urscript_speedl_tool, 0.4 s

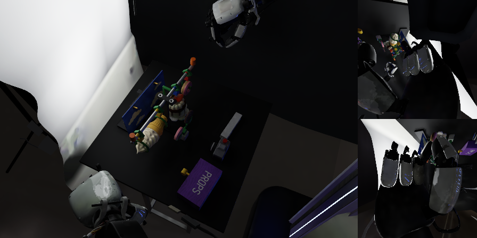R 154 656 703, -9 78 -62, 99 -1 -15, 0, tips 36 83 66, 38 58 71, 22 74 7, 37 72 -7, 50 71 -23. L -117 629 186, 37 82 44, -75 -1 66, 59, tips 22 -113 80, 22 -29 82, 19 -76 9, 34 -74 0, 49 -77 -18. Camera 832, 0 84 54, 100 0 0

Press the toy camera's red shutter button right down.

speedl(in_tool([0.016, -0.022, -0.082, 0.08, 0.16, 0.04]), a=5) # right
rq_move(255) # right
set_thumb([0.000, 0.000, 0.000]) # right
set_index([0.000, 0.000, 0.000]) # right
set_middle([0.000, 0.000, 0.000]) # right
set_ring([0.000, 0.000, 0.000]) # right
set_little([0.000, 0.000, 0.000]) # right
speedl(in_tool([0.000, 0.000, 0.000, 0.00, 0.00, 0.00]), a=5) # left
rq_move(85) # left
set_thumb([0.000, 0.000, 0.000]) # left
set_index([0.000, 0.000, 0.000]) # left
set_middle([0.000, 0.000, 0.000]) # left
set_ring([0.000, 0.000, 0.000]) # left
set_little([0.000, 0.000, 0.000]) # left
